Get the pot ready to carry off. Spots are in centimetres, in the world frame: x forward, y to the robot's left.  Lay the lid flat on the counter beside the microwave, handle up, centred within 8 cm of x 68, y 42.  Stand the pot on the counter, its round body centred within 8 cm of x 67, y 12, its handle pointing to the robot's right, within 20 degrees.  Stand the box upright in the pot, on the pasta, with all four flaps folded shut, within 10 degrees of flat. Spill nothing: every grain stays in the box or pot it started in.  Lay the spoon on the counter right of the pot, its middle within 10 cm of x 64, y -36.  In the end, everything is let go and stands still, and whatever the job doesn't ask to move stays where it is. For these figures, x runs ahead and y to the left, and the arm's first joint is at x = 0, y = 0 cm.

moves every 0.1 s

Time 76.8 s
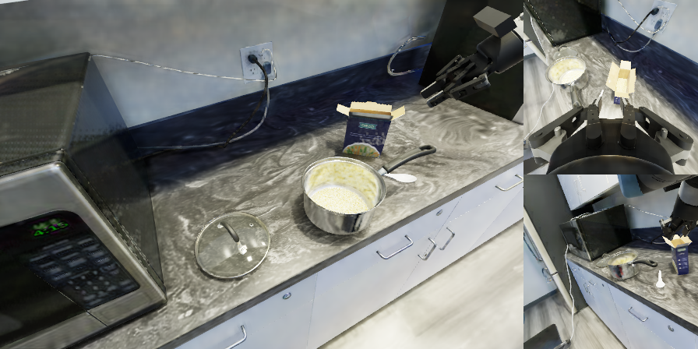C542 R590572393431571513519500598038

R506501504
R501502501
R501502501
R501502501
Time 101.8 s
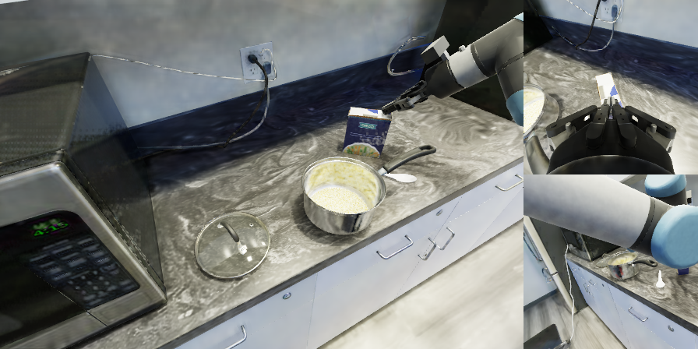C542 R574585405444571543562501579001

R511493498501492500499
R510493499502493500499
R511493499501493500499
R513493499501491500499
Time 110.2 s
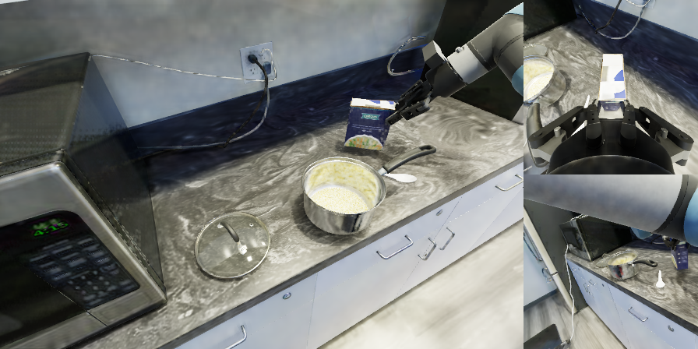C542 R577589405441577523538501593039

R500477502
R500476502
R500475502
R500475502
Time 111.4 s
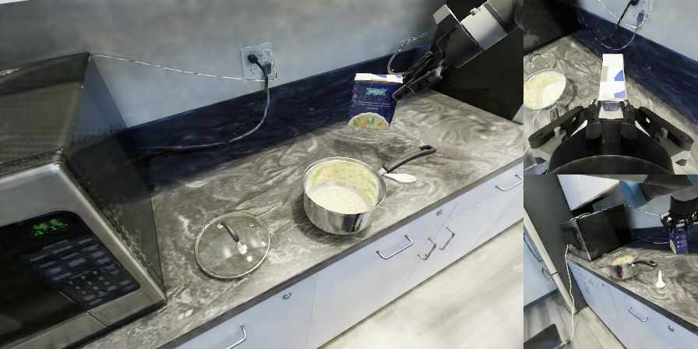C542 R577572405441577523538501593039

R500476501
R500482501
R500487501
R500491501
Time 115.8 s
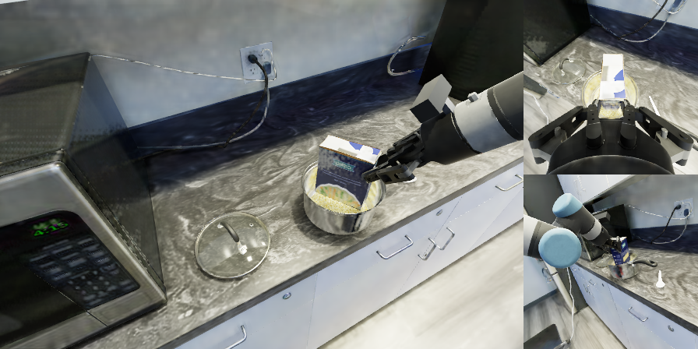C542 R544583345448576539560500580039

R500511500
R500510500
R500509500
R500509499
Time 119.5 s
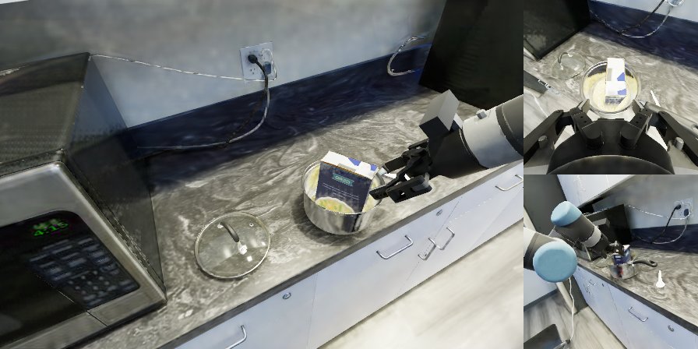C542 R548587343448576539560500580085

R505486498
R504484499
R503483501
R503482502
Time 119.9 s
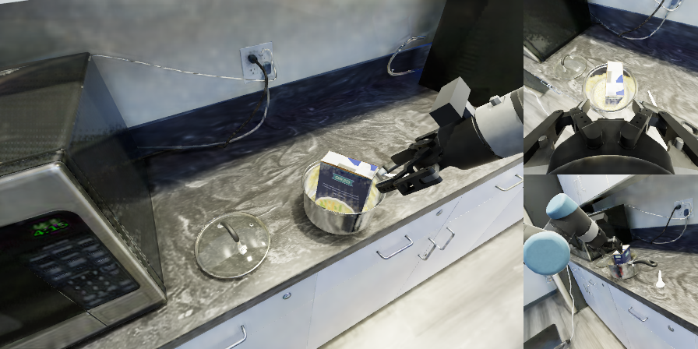C542 R549582342448576538560500580085

R502482503
R502481503
R502481503
R502481503
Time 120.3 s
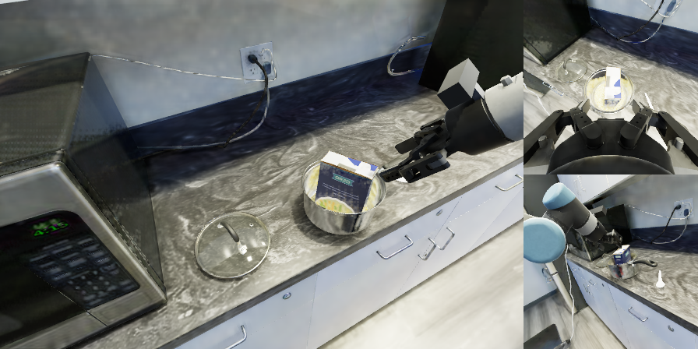C542 R550576343448576538560500580085

R501482503
R501483502
R502483502
R502482502
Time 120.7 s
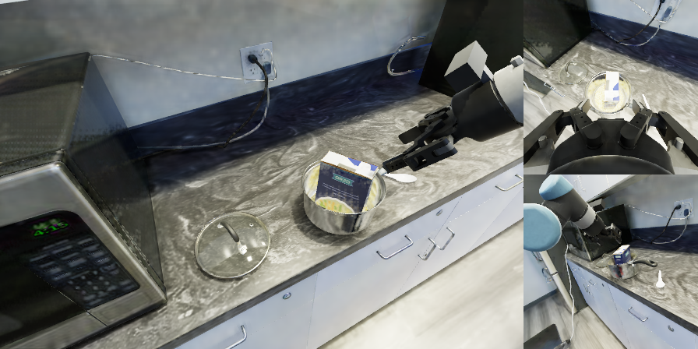C542 R550570343448576538560500580085

R502481503
R501487502
R501493501
R501498501
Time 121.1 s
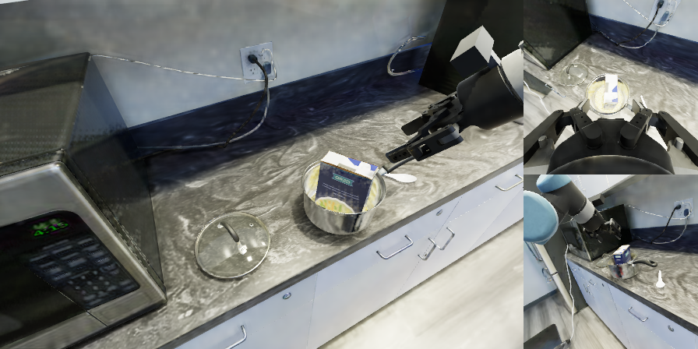C542 R551567344448576538560500580085

R501498501
hold
hold
R500501503499500499500
R501504510497500496500
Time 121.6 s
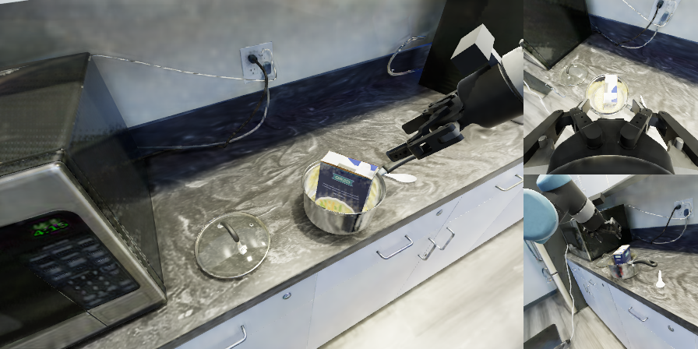C542 R551567345449577538560500580085

R503510521494501493500
R504516532492501489500
R506522539490502486500
R507527544488501482500
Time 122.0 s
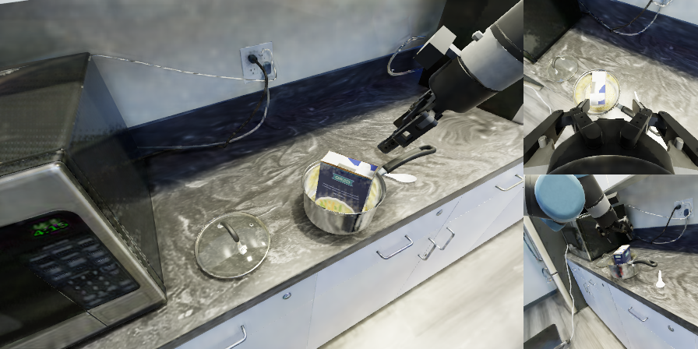C542 R553572356461587530561500579085

R509532545486501480500
R511535545484499478500
R513536543484498477500
R514537540484496476500
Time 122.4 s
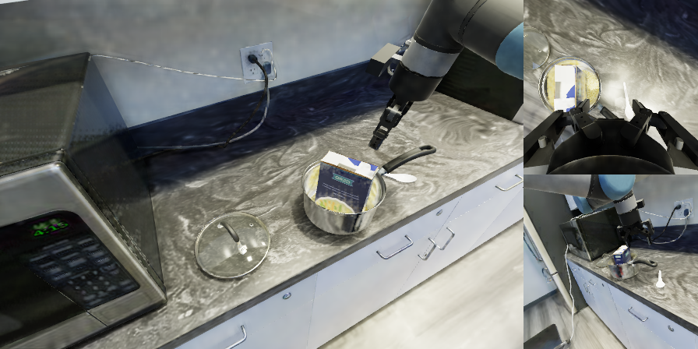C542 R558584373487598512560498580085

R514536535484495476500
R514535530484494477500
R514532526485493478500
R513529522486493480500
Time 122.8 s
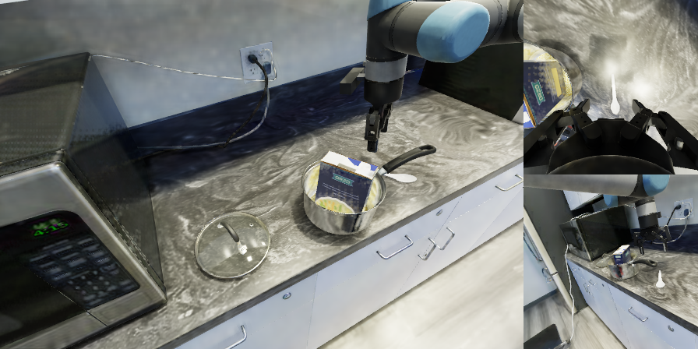C542 R563595384515599493554498584085

R512525517487493482500
R509520513489494486500
R507516509492495489500
R503510505495497493500
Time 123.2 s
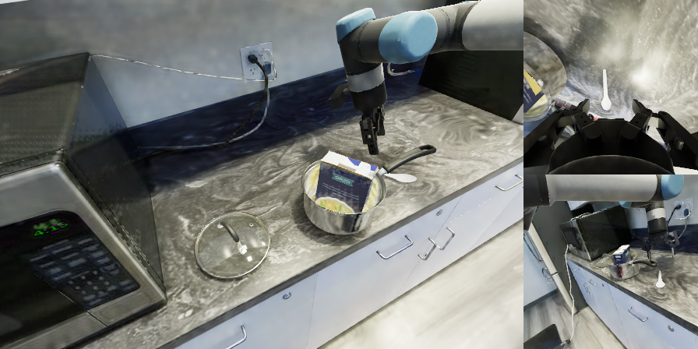C542 R567601389532593483548500588085

R501506501498498497500
R499504499
R499504499
R499502499
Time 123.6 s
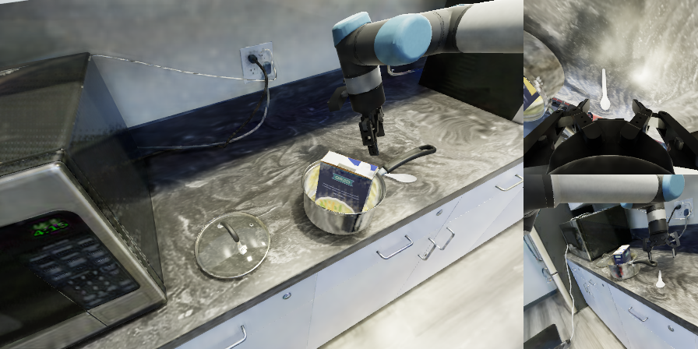C542 R567602389534592482547500588085

R499502499
R499502499
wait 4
R501506498500500500460
R503511495500500500460
R504515493500500500460
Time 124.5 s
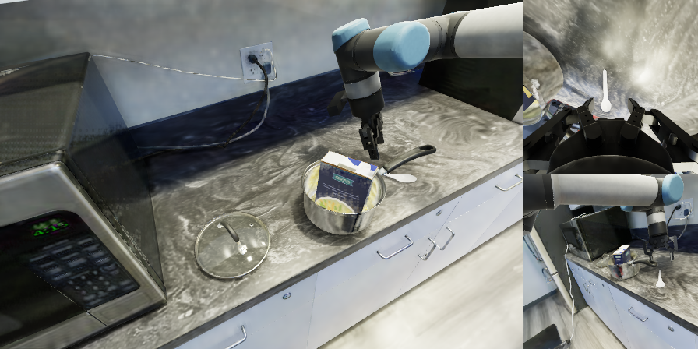C542 R567605388534592482546500589059

R504512494500500500471
R503509495500500500487
R503507496500500500495
R504506496
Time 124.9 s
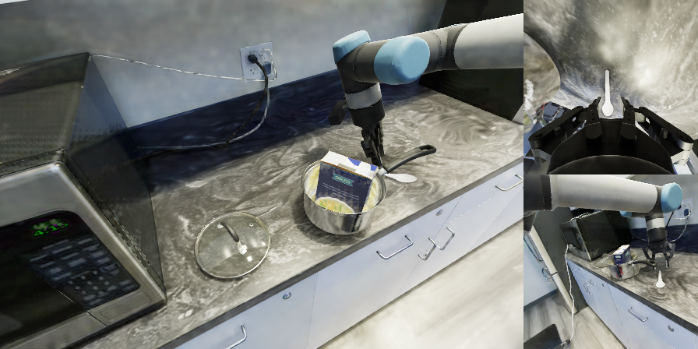C542 R568610385535592481546501589038

R504505497
R503504497
R503504498
R503502498
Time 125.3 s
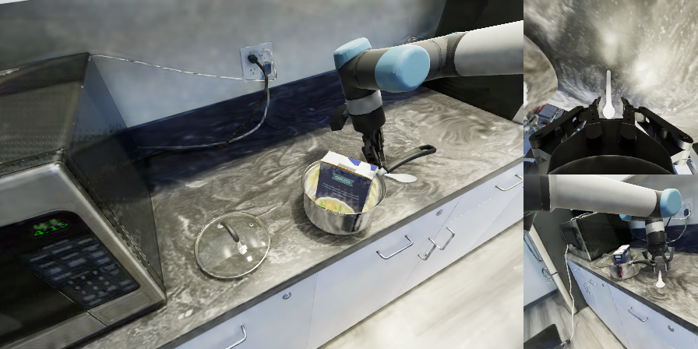C542 R569613384535592481546501589038

R503501498
R503500499
R502501499
R502500499
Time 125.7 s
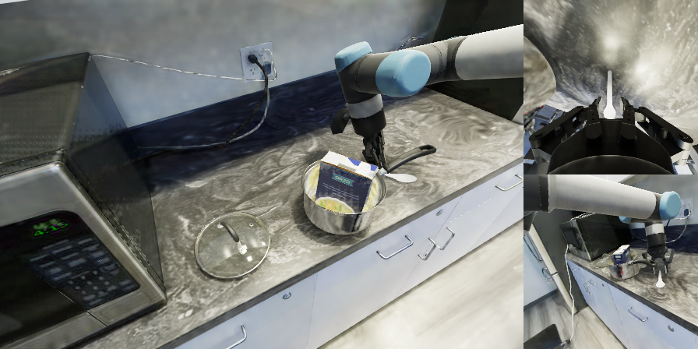C542 R569615383535592481546501589038

R502500499
R502500499
R502500500
R502499500
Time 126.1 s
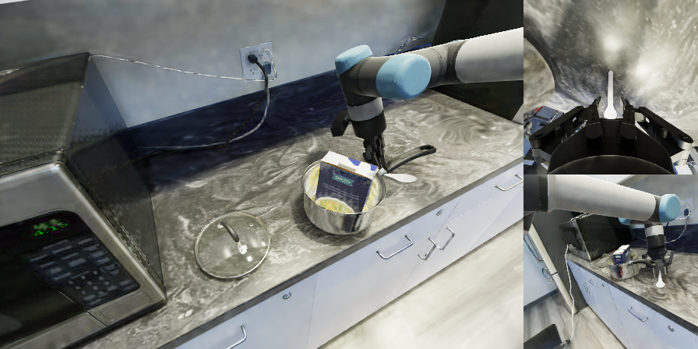C542 R569616383535592481546501589038

R502499500
R502499500
R502499500
R502499500
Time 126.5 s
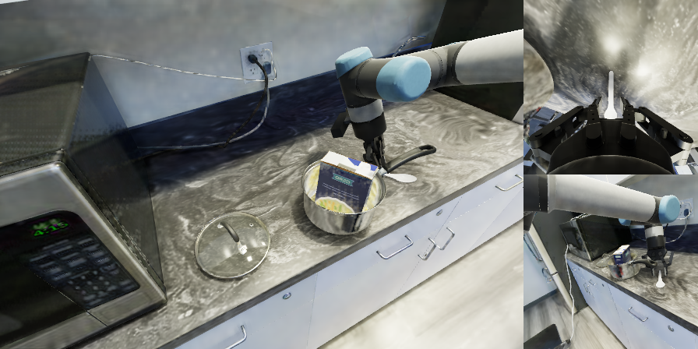C542 R570617382535592481546501589038

R503499500
R503499500
R502498500
R502499500
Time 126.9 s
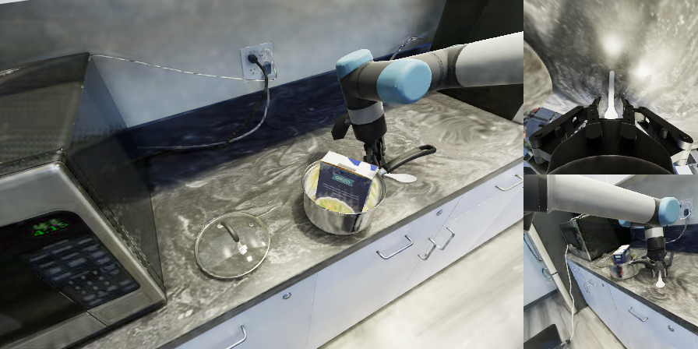C542 R570618382535592481546501589038

R502498500
R502498500
R502498500
R502498500
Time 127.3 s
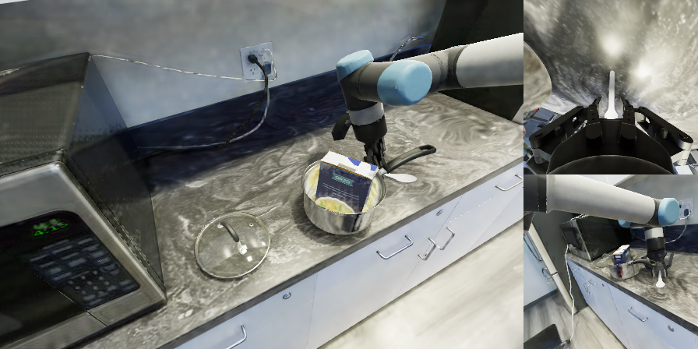C542 R570618382535592481546501589038

R502498500
R502498500
R502498500
R502498500
R501498501
R500498501
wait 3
R500499500500500500462
R500499500500500500462
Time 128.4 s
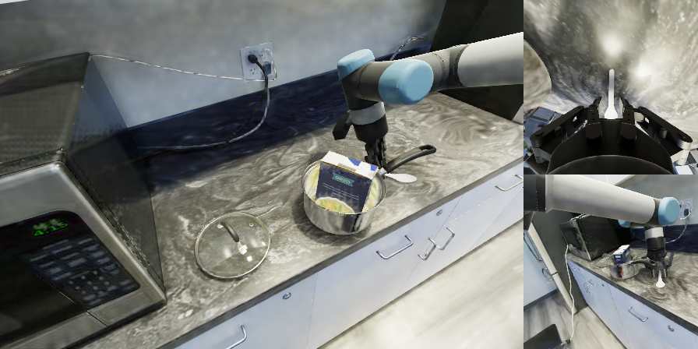C542 R571618382535592481546501589028

R500499500501500500464
R500500501501500500479
R500500500500500500490
R500500500500500500490
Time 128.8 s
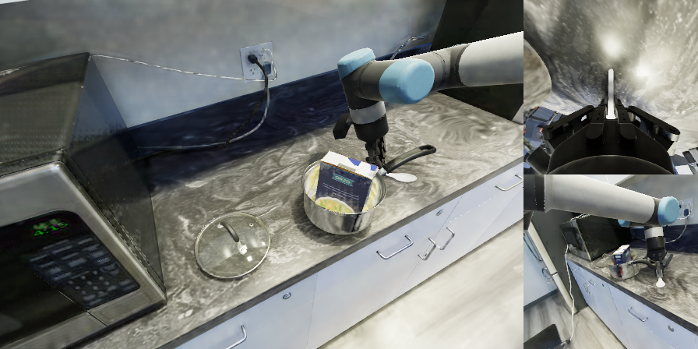C542 R571617382534592482546500589010

R500501500500500500490
hold
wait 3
R500495500
R500489500
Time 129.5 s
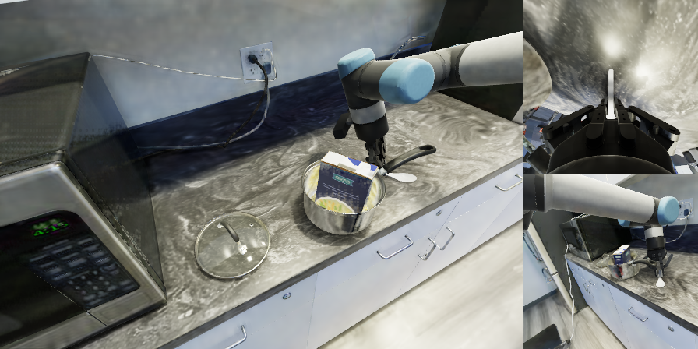C542 R571617382534592482546500589010

R500483500
R500482500
R500481501
R499487501
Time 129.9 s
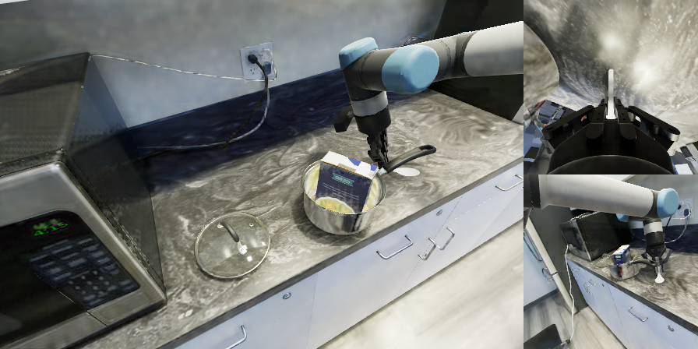C542 R571612382535592481546501589010

R499492501
R500496500
R500496501
R500497500
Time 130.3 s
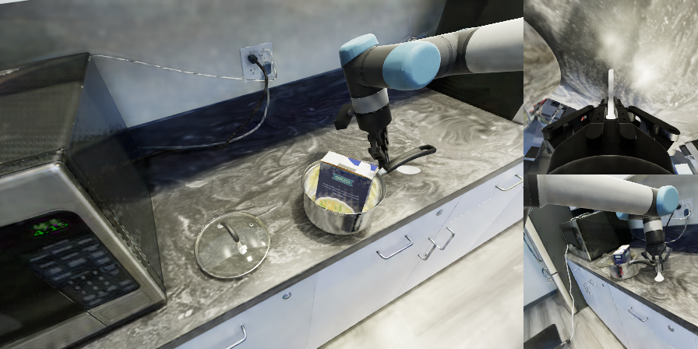C542 R571610382535592482546500589010

hold
hold
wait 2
R513500511500502500490
R550501536500509500490
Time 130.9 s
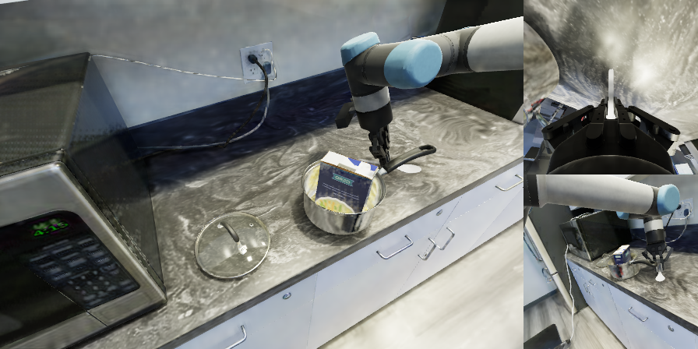C542 R574610384534592481548500588010

R601502565500517500490
R645505578500524500490
R604505551499516500490
R608506539499516500490
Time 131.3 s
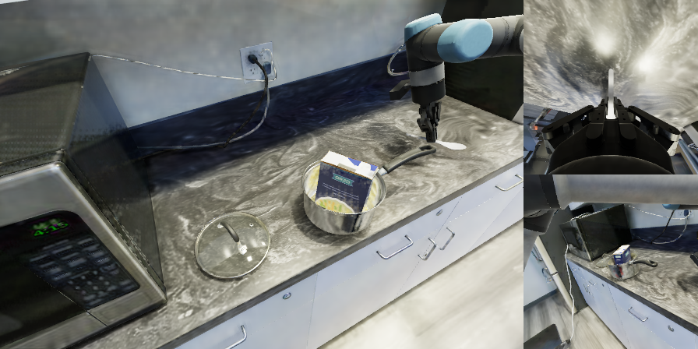C542 R614610406529592474567500574010

R606506529499515500490
R611506528500516500490
R553505511499507500490
R514504502
